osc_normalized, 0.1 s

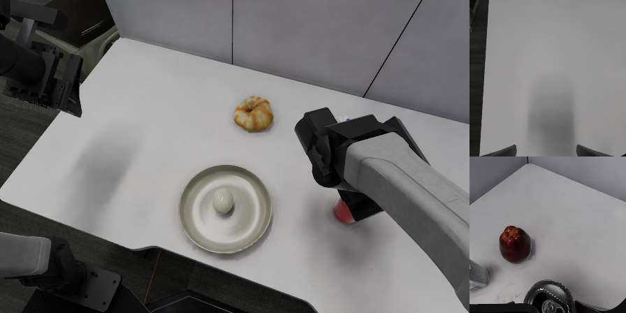R 311 -209 122, 40 -64 -66, -85 -53 0, 74. L 274 397 203, 41 -1 -91, -1 -100 0, 74. Camera 24 -37 669, 46 14 -88, 29 -96 0

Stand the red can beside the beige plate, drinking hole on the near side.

[0.000, 0.000, 0.000, 0.000, 0.000, 0.000, -1.00, 0.000, 0.000, 0.000, 0.000, 0.000, 0.000, -1.00]
